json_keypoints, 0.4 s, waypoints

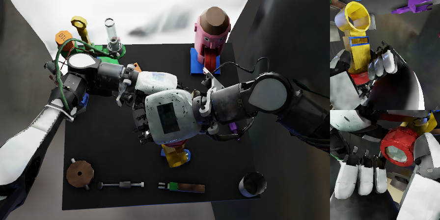R 376 -30 196, -26 -1 -97, 9 -100 -1, 61, tips 40 109 64, 43 22 71, 24 70 -1, 38 69 -17, 50 68 -32. L 381 -28 138, -91 -29 -29, 27 -96 11, 40, tips 22 -100 77, 22 -32 79, 20 -72 15, 37 -71 4, 53 -69 -8. Camera 150 -3 854, 37 -2 -93, -3 -100 0
{"right": {"points": [407.2, -28.6, 311.8, 372.9, 10.5, 196.3, 380.0, -70.4, 195.3], "thumb": [40.0, 108.9, 63.9], "index": [42.6, 21.9, 70.8], "middle": [23.6, 69.5, -0.9], "ring": [38.0, 69.5, -16.5], "little": [49.8, 67.9, -31.9]}, "left": {"points": [490.6, 6.9, 172.8, 389.2, -56.3, 140.9, 373.2, 1.0, 134.4], "thumb": [21.9, -100.0, 77.2], "index": [21.6, -32.1, 78.7], "middle": [20.2, -72.3, 15.2], "ring": [37.0, -70.7, 3.6], "little": [53.2, -68.6, -7.9]}}

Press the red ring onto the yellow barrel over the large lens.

{"right": {"points": [407.8, -27.6, 311.3, 375.9, -8.1, 195.7, 379.0, -45.7, 194.7], "thumb": [39.9, 109.1, 63.9], "index": [42.6, 21.8, 70.8]}, "left": {"points": [491.1, 9.0, 173.1, 384.8, -35.8, 138.6, 379.3, -16.7, 136.4], "index": [21.6, -32.2, 78.7]}}
